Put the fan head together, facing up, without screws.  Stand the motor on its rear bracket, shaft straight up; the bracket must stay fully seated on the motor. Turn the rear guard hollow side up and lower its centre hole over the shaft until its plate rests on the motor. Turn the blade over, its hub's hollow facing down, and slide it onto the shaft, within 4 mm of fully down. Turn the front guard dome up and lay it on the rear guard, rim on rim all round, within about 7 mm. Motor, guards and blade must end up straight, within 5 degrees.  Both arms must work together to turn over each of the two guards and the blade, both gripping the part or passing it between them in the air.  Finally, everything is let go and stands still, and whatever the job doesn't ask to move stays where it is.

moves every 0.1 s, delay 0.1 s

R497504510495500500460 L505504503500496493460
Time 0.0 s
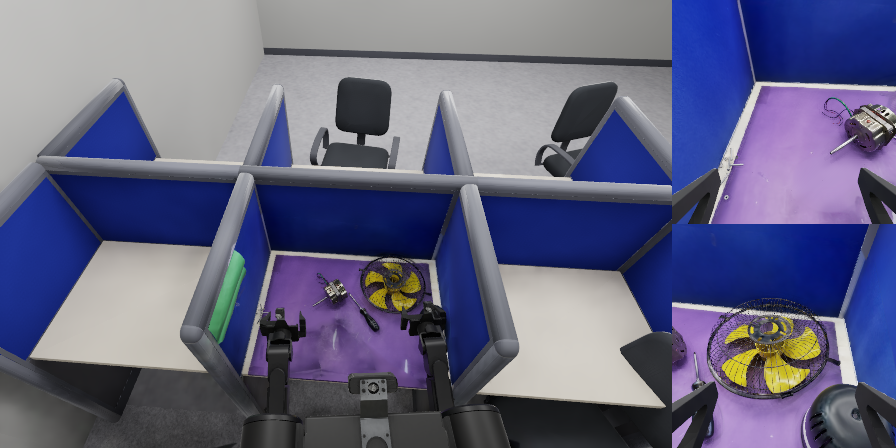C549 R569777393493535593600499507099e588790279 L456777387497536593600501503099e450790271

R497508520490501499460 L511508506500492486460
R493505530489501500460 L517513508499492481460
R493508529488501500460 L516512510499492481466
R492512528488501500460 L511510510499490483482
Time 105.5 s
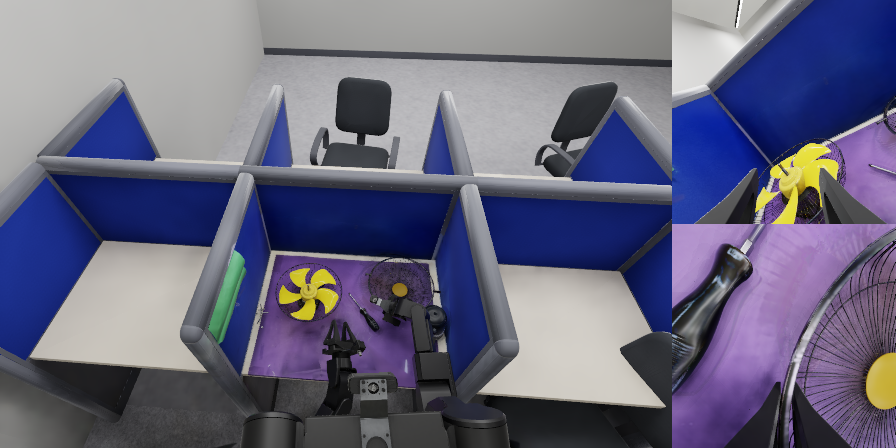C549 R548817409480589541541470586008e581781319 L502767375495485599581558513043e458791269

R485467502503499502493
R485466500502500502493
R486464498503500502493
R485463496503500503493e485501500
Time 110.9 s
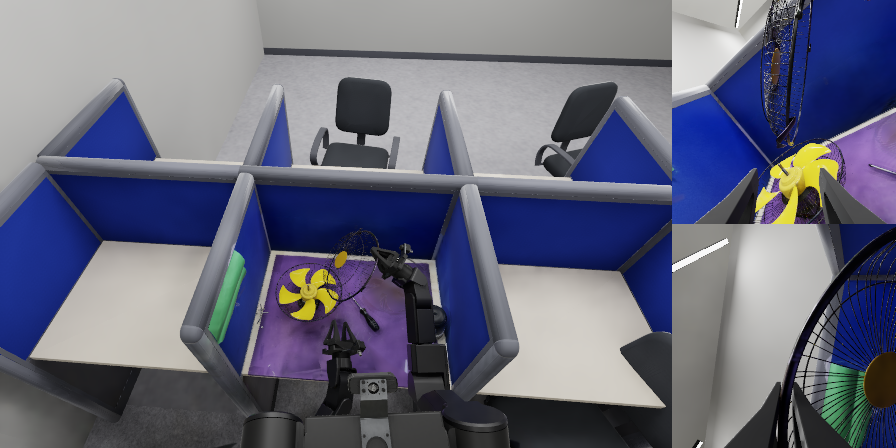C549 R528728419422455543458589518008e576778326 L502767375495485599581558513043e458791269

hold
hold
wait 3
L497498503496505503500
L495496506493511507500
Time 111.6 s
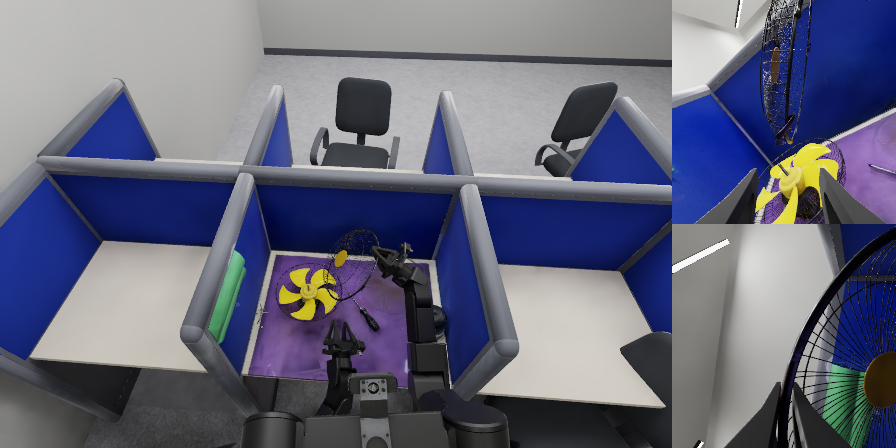C549 R528727419422454543458589518008e576778327 L502768375497488599580559510043e456791270

L488486506496512508500
L487481507497512507500
L490485508496511506500
L490487508498509506500
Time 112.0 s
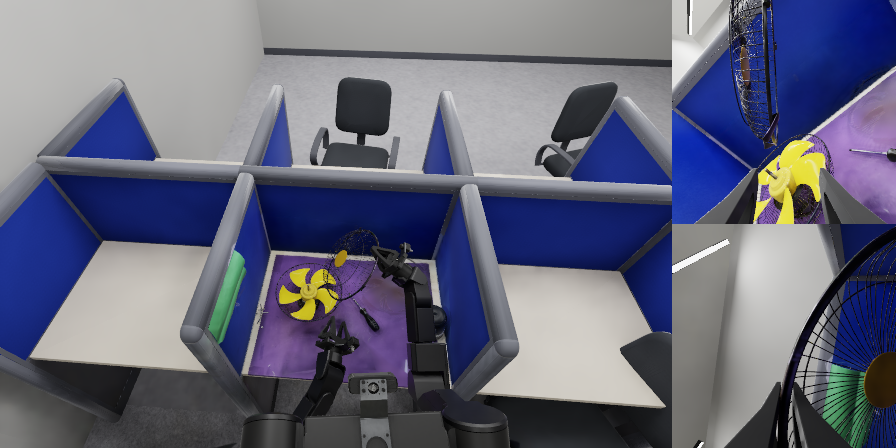C549 R528727419422454543458589518008e576778327 L500768378516501599573567488043e442788275

L493489506499505503500
L496493506
L500496506500501500500
L501498508
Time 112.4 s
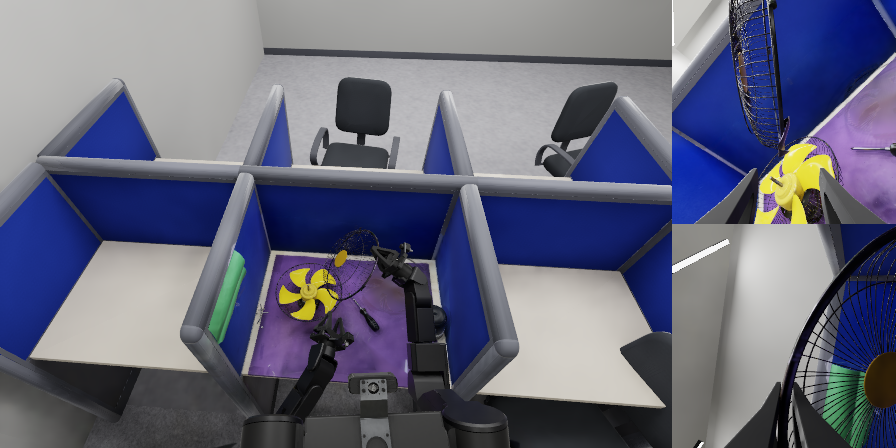C549 R528727419422454543458589518008e576778327 L498765380523504597569570481043e435785280

L500498509
L500499507499501500500
L500502505
L498501503
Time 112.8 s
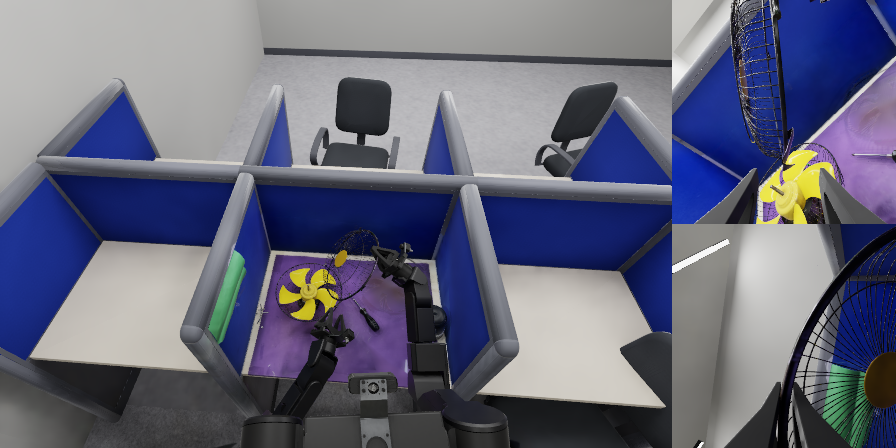C549 R528727419422454543458589518008e576778327 L499764382525503597569569480043e435785283

L498502502
L498502502
L498502502
L498502501
hold
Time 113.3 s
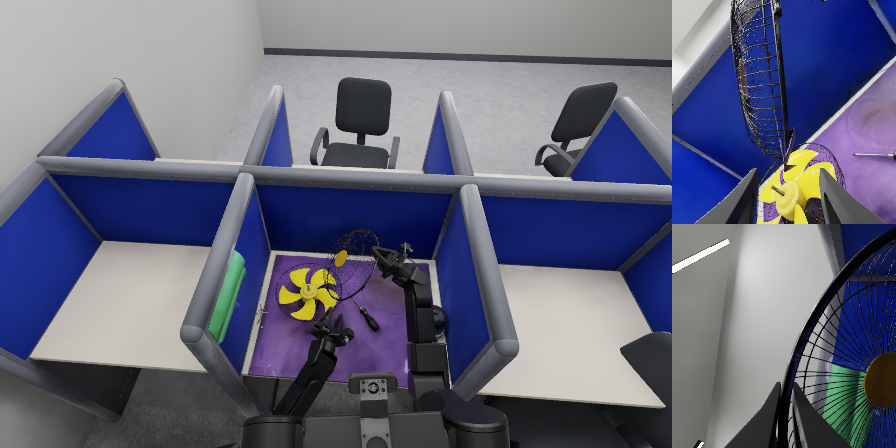C549 R528727419422454543458589518008e576778327 L499764383524504597569570480043e434785283

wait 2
L501501506
L503501511
L504499514
L505499511
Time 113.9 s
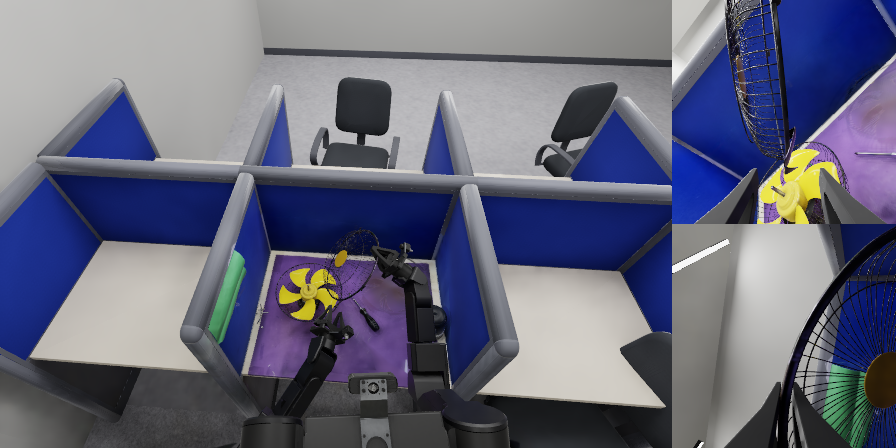C549 R528727419422454543458589518008e576778327 L498765385524504597568570480043e434785285

L506499508
L506499504
L506498505
L507498506
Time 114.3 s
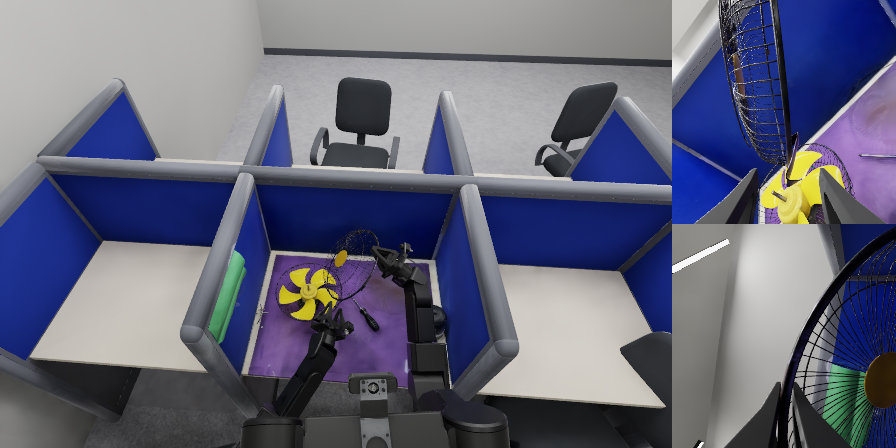C549 R528727419422454543458589518008e576778327 L499765388524505597568571480043e435784288

L507497508
L507498507
L506498503501500498460
L505498501500500498460
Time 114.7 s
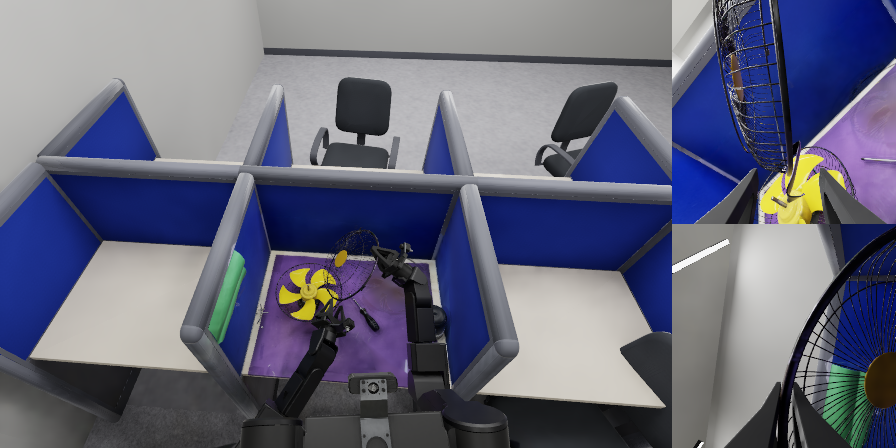C549 R528727419422454543458589518008e576778327 L499765391524504597568571480036e436784290

L505499499500500499472
L504497499500500499491
L504497499500500499491
L504497499501500498491
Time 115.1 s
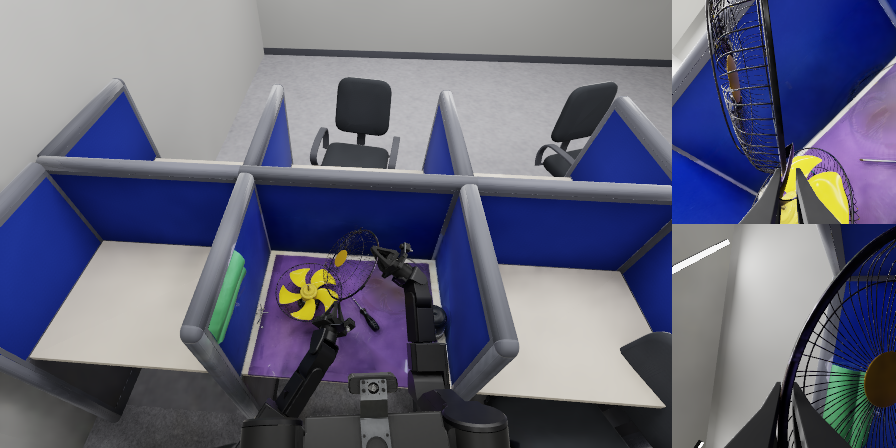C549 R528727419422454543458589518008e576778327 L500766391524505597568571479010e436785290

L504497499
L503498499
L502499499
hold
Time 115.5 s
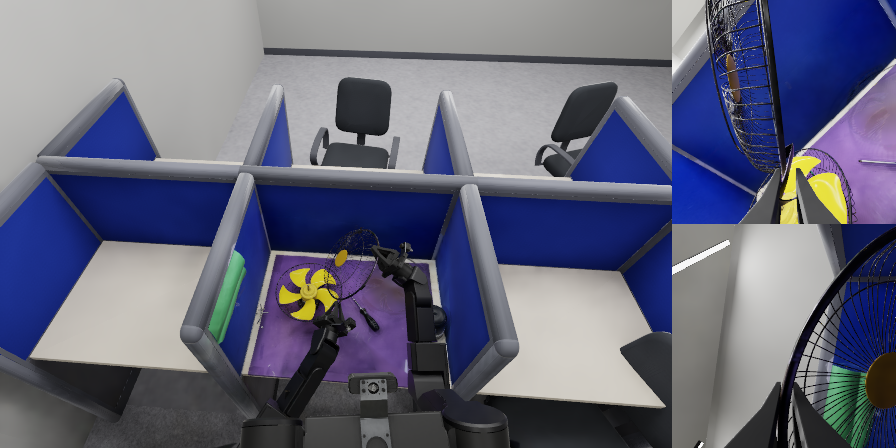C549 R528727420422454543458589519008e576778327 L501766391524505597568570479010e437785290

R499502499
hold
R500502500
hold
R500501500500500500521
R500501500500500500521
R500501500500500500517
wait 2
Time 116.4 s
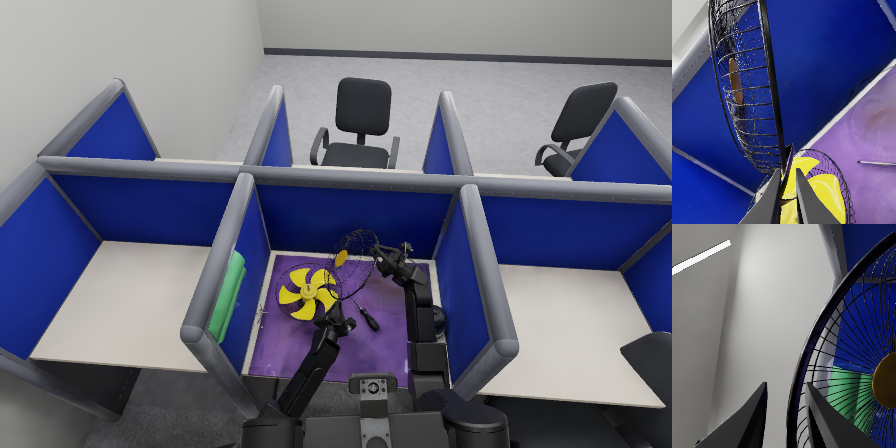C549 R528727420423454543458589519027e576778327 L501766391524505597569570479010e438785290

hold
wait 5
R511507493500500500508
R523513486500500500508
R521514489499501500505
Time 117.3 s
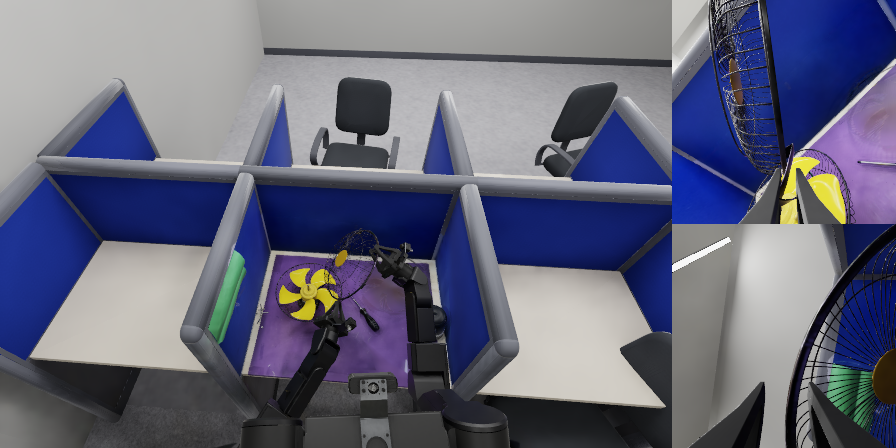C549 R529728418422454542457589518032e577778326 L501766391524505597569570479010e438785290

R525513488
R525509483
R522506488e502506486
R512505495e496504493 L494500497499495507491
